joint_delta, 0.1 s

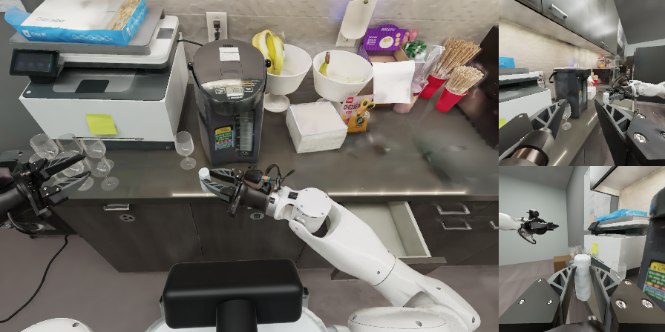R joints -71 -45 51 -119 47 10 18, 402 65 190, 40 92 0, 92 -40 0, 17. L joints 10 18 5 -103 -89 -17 -61, 371 322 273, 56 -83 0, -83 -56 -1, 45. Camera -5 1 756, 61 -6 -79, -5 -100 4

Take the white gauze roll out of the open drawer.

R568382455516464584450483 L513461533503512458538499
